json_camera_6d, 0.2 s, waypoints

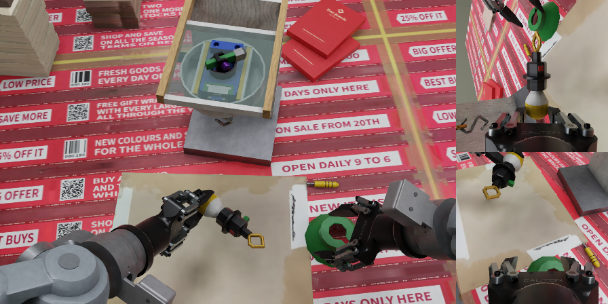R 157 133 811, -48 16 86, 43 -82 39, 72. L -36 80 793, 49 -26 83, -34 82 46, 36. Camera 840, 0 -51 -86
{"right": {"position": [0.157, 0.133, 0.811], "rotation": [-0.763, -0.558, -0.326, 0.429, -0.815, 0.389], "gripper": 0.072}, "left": {"position": [-0.036, 0.080, 0.793], "rotation": [0.800, 0.510, -0.317, -0.343, 0.821, 0.456], "gripper": 0.036}}

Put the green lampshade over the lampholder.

{"right": {"position": [0.199, 0.125, 0.822], "rotation": [-0.782, -0.563, -0.266, 0.414, -0.789, 0.453], "gripper": 0.072}, "left": {"position": [-0.036, 0.080, 0.793], "rotation": [0.800, 0.510, -0.317, -0.343, 0.822, 0.455], "gripper": 0.020}}
